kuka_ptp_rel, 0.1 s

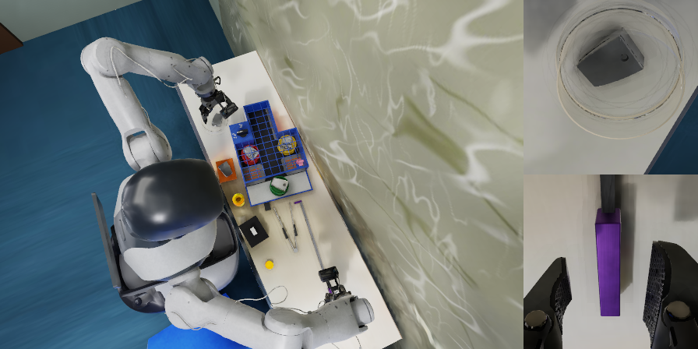R joints 43 -60 -93 -73 -34 -47 -18, 452 -417 52, 0 15 -99, 100 -5 -1, 44. L joints 74 38 -48 -120 28 -41 -11, 254 427 121, 11 -22 -97, -91 -42 -1, 120. Camera 227 -186 1360, 9 23 -97, 94 -33 1

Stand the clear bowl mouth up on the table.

R: PTP_REL {A1 1.63, A2 -0.56, A3 -0.78, A4 -0.40, A5 -0.19, A6 -1.14, A7 -0.79}
R: GRIP(45.3)
L: PTP_REL {A1 2.45, A2 -0.96, A3 0.38, A4 0.51, A5 1.73, A6 2.43, A7 -0.21}
L: GRIP(119.9)
